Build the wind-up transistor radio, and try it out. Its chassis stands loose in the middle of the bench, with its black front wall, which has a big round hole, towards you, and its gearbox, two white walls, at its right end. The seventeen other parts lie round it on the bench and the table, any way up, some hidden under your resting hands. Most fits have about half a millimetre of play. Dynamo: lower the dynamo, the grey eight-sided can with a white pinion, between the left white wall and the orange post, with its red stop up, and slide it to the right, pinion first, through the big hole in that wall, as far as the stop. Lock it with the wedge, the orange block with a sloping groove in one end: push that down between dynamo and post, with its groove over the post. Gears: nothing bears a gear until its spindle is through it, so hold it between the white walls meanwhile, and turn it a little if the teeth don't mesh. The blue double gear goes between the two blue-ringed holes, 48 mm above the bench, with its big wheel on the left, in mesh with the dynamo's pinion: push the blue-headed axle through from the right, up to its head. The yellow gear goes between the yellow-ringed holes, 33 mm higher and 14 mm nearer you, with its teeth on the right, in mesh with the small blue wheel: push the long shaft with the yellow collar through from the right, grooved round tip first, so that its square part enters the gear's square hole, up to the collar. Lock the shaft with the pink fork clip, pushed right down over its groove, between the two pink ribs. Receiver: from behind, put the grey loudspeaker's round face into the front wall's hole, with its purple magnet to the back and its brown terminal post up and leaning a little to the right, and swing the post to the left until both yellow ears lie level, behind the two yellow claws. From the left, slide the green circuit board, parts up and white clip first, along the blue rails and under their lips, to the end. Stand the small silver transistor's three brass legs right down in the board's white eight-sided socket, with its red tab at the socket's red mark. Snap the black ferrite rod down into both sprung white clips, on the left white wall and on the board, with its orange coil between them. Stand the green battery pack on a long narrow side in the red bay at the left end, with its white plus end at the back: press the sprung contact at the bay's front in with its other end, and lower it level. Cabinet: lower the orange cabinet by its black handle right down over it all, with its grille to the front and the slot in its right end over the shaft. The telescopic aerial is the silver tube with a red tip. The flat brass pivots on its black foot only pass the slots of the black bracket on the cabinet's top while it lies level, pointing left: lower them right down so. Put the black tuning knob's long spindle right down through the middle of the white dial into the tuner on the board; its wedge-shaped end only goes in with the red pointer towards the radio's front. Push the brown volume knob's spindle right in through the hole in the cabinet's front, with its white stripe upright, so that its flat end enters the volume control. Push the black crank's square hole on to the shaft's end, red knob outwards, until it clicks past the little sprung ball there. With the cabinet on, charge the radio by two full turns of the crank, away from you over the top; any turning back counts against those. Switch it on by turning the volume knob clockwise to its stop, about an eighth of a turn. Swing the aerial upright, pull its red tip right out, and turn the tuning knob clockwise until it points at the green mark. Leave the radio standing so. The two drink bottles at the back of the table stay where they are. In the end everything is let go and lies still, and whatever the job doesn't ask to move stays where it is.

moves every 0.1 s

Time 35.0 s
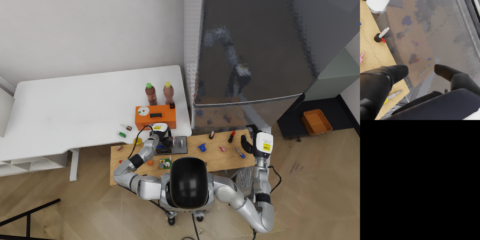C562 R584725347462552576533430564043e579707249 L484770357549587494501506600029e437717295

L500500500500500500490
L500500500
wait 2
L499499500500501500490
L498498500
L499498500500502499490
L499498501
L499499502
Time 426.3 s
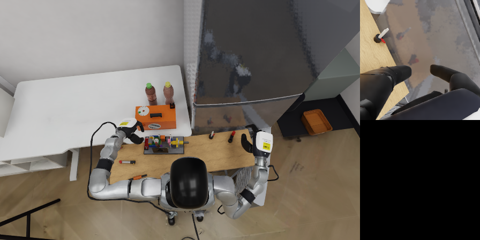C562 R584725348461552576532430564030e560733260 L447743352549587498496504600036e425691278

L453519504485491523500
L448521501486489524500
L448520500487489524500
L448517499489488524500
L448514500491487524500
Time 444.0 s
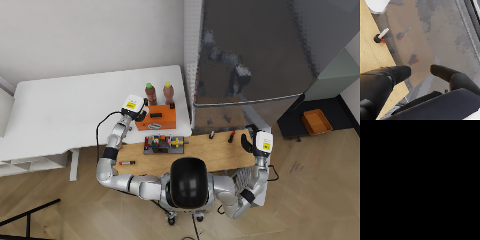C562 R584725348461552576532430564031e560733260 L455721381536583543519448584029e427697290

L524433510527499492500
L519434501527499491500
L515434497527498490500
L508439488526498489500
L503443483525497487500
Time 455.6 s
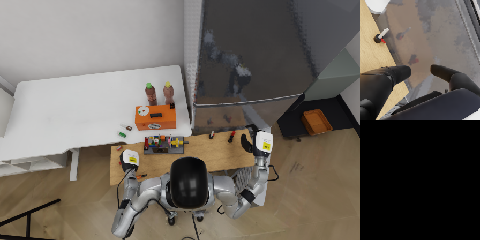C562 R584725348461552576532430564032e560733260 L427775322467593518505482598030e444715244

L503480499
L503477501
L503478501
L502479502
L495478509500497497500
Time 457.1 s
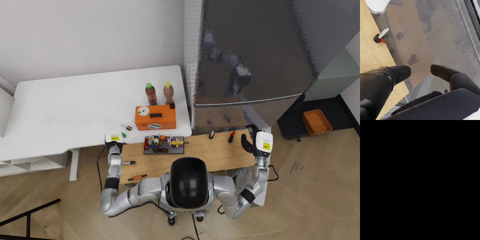C562 R584725348461552576532430564032e560733260 L411761343485598511483487598030e430711264

L481505513499494495500
L483505512500494496500
L485503510500495497500
L488500508501496499500
L493499504500498499500
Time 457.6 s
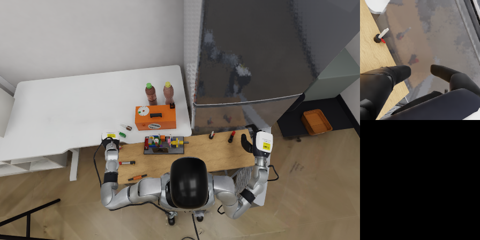C562 R584725348461552576532430564032e560733260 L407765346490599508476490597030e430713270

L497499501
L499499501
L499498501501500500500
L500498501
L499496502
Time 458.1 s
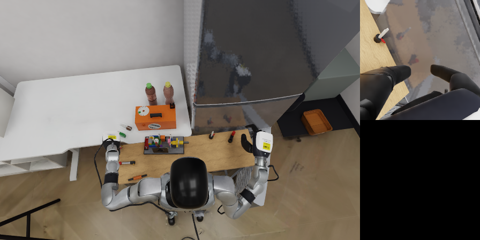C562 R584725348461552576532430564032e560733260 L408768344491599506476493597030e430713269

L498494504
L497492506
L496492505
L496492505
L496492506
L496492505
L497494504
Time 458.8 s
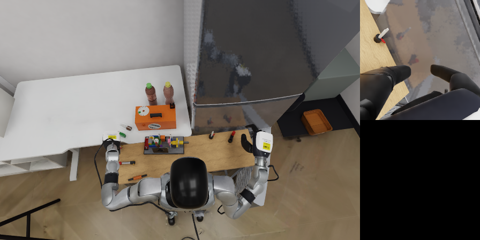C562 R584725348461552576532430564032e560733260 L408767345491599507476491597030e430713269

L497496502
L498498501
hold
hold
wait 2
L500507500499497500500
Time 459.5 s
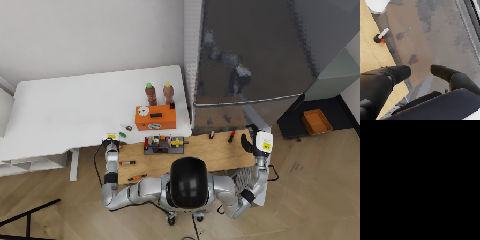C562 R584725348461552576532430564032e560733260 L408766345491599508476490597030e430713269

L501513501498495501500
L500515500497495501500
L500516496497497501500
L500515495497499501500
L501514497
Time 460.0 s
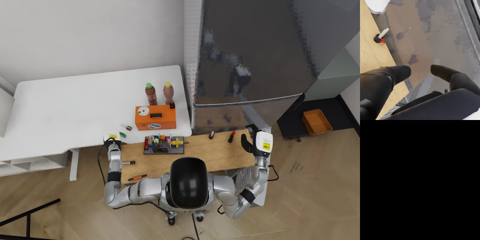C562 R584725348461552576532430564032e560733260 L408771346490599506471491595030e432716271

L501511499
L501511498
L500512498
L501511498
L502510497
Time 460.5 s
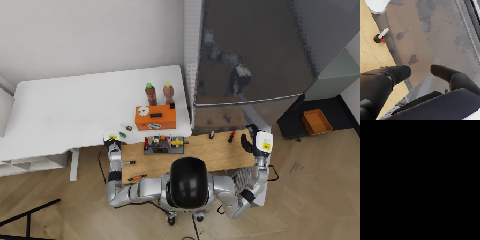C562 R584725348461552576532430564032e560733260 L406772347489599508471489595030e432717272

L504510495
L504510494497500499500
L504510494497500499500
L504510494497500499500
L505510494497500499500
L505510494497500499500
L505510494497500499500
L505505493496501499500
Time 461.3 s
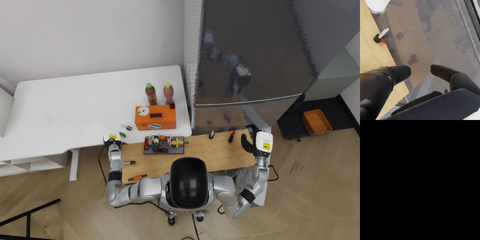C562 R584725348461552576532430564032e560733260 L406772347488599508470489595030e432717272

L505499493496501499500
L506494493497501499500
L505487498
L504484500
L503484499
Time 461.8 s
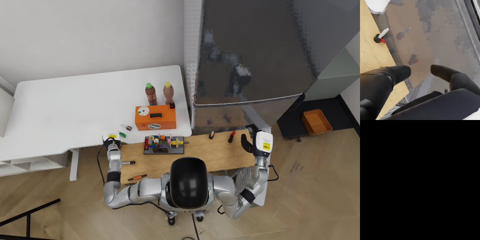C562 R584725348461552576532430564032e560733260 L407768345489599505471492595030e431715270

L505478496504499497500
L505471494509499495500
L508464491516499492500
L510460490520500491500
L512457489523500491500
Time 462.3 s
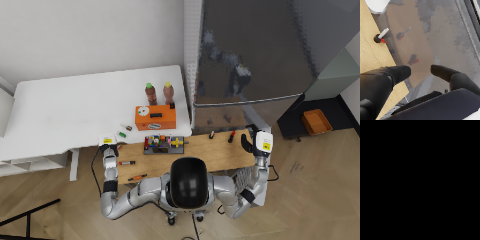C562 R584725348461552576532430564032e560733260 L408758339497598520467480592031e433712259

L513456489523500491500
L514457487523500491500
L514459485522500491500
L515461483522500491500
L515462483522500491500
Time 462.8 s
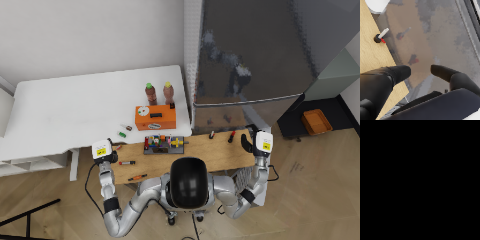C562 R584725348461552576532430564032e560733260 L412743332507586550460456581031e442711243

L516463483522501491500
L516464482522501491500
L516467483522501490500
L515469483521500490500
L513474486521500489500
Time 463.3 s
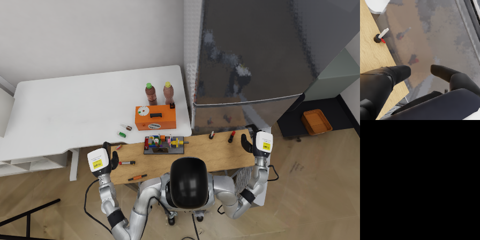C562 R584725348461552576532430564032e560733260 L417728325514564576454437562031e452712236

L509480486521499489500
L506489494514501493500
L505497500506502497500
L504501502
L503504499
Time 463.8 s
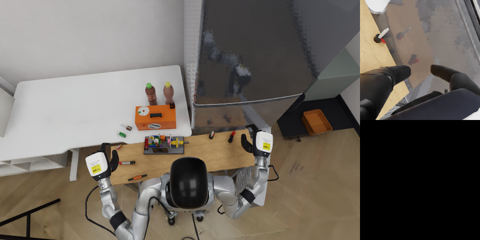C562 R584725348461552576532430564032e560733260 L418723325517550585452429552031e455714236

L503505498
L503505498
L503505498
L503504497
L502503498
L502501499
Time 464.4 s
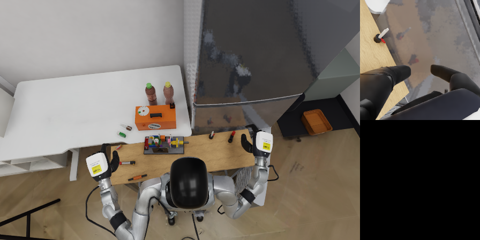C562 R584725348461552576532430564032e560733260 L419725324518551584451430553031e455714235

hold
hold
hold
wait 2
L498496500497500501500
L497491501494500501500
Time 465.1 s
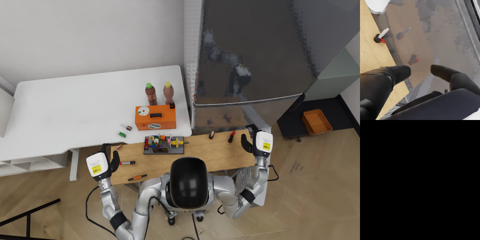C562 R584725348461552576532430564032e560733260 L419724324519552583451432554031e454713235

L492497507487502502500
L487505513483503502500
L483519518480503502500
L479528518480501502500
L480525513485499502500
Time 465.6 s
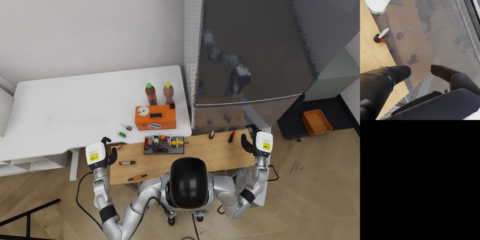C562 R584725348461552576532430564032e560733260 L416729331523572566457447573031e443707240

L481528512486500502500
L481531514486500502500
L480532515485501503500
L479534515485500503500
L479535515484501503500
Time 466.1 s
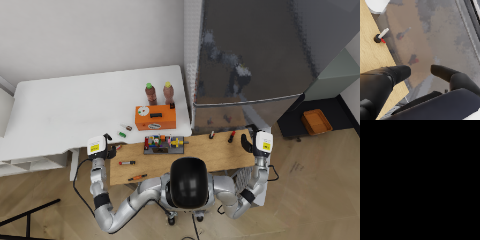C562 R584725348461552576532430564032e560733260 L411741338524583550460462584031e434706250

L480534515484501503500
L479536513483500503500
L481536512484500504500
L481535510485500504500
L485524503489500503500
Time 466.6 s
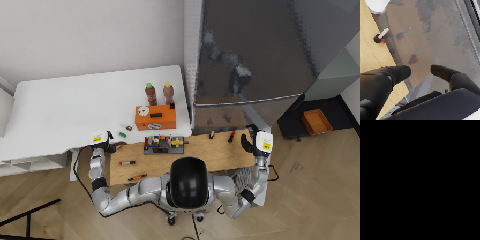C562 R584725348461552576532430564032e560733260 L406755345525592530464480591031e428706265

L487520500491500503500
L490516501492500503500
L490514505493500503500
L490512503494500503500
L490508501496500503500
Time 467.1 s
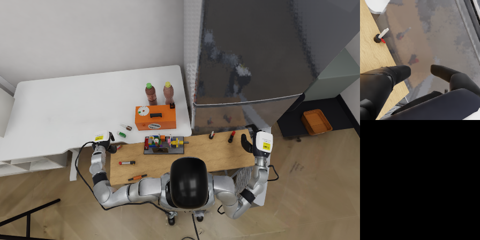C562 R584725348461552576532430564032e560733260 L405762346525595520465489593031e428708271

L494504499497500502500
L496502499
L498500500500500501500
L499500500500500500500
L500499500
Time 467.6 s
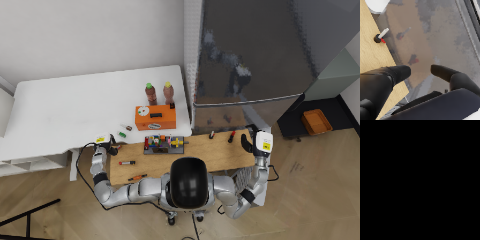C562 R584725348461552576532430564032e560733260 L406766344526595517465493594031e428708272

L499498502
L497495503
L494492506
L494492506
L494491506
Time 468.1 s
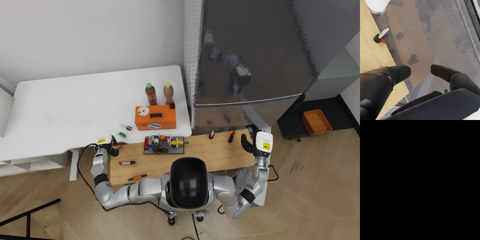C562 R584725348461552576532430564032e560733260 L407767343527595516466494594031e428709271

L494491507
L494493505
L495495504
L496498501
L498499500
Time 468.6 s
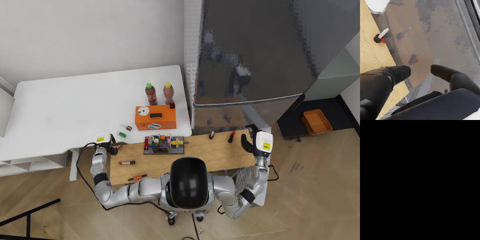C562 R584725348461552576532430564032e560733260 L406765345525595518465492593031e428709272

L499499500
hold
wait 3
L502508500
L502515501
L502516501
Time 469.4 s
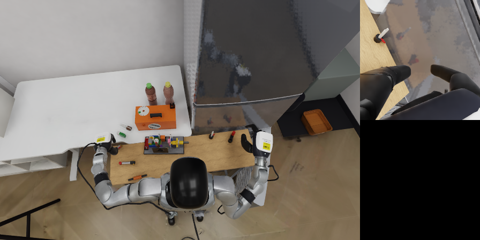C562 R584725348461552576532430564032e560733260 L406767345525595519465491593031e428710272

L502517498498501499500
L503516498
L503515498
L503514497
L503510498
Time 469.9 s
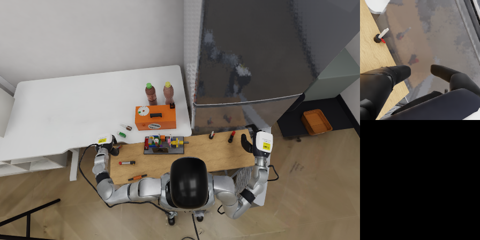C562 R584725348461552576532430564032e560733260 L406772345525595518466492594031e429712275

L503509499
L502510499
L502512499
L502509498
L503507498
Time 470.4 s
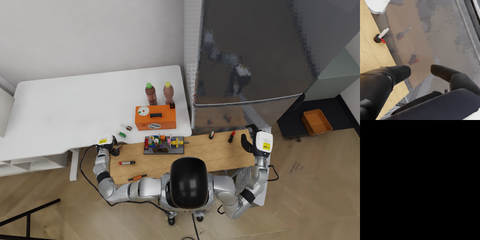C562 R584725348461552576532430564032e560733260 L406774346525595518466491594031e430713276

L503504498
L503504498
L503504498
L503504498
L503504498
L503504498
L502503499
L502503499
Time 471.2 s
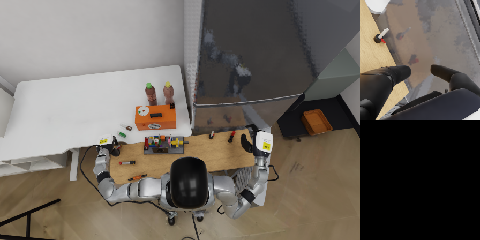C562 R584725348461552576532430564032e560733260 L407775345526595517466492594031e430713276

L501502499
hold
L498498501
L498497501
L498497502
L499498502
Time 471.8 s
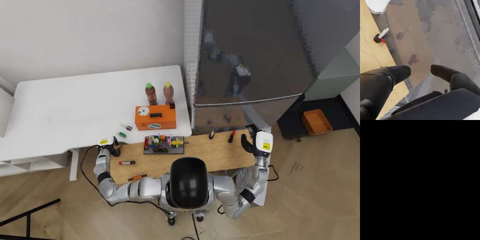C562 R584725348461552576532430564032e560733260 L407775345526595517466493594031e430713276

hold
hold
hold
L500499500501499501490
L500499500501499501490
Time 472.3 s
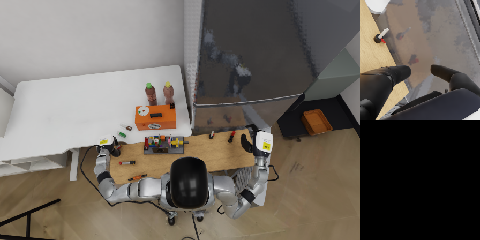C562 R584725348461552576532430564032e560733260 L407775345525595517466493594030e430713276

L501498502
L501498502
hold
hold
L501500500500500499477
